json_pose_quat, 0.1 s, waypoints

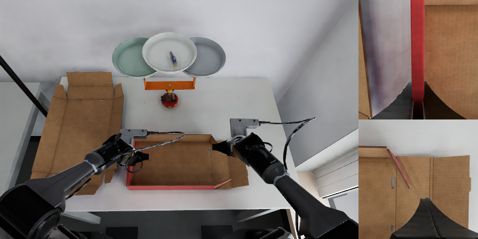R 293 -197 113, 34 2 -94, 1 -100 -1, 0. L 267 152 45, 18 2 -98, 2 -100 -2, 9. Camera -3 1 850, 48 -3 -87, 1 -100 3
{"right": {"position": [0.293, -0.197, 0.113], "rotation": [0.008, -0.985, -0.002, -0.173], "gripper": 0.000}, "left": {"position": [0.267, 0.152, 0.045], "rotation": [0.009, -0.996, -0.008, -0.090], "gripper": 0.009}}

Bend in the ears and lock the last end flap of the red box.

{"right": {"position": [0.236, -0.199, 0.100], "rotation": [0.007, -0.987, -0.011, -0.157]}, "left": {"position": [0.269, 0.151, 0.034], "rotation": [0.005, -0.996, -0.020, -0.089], "gripper": 0.000}}
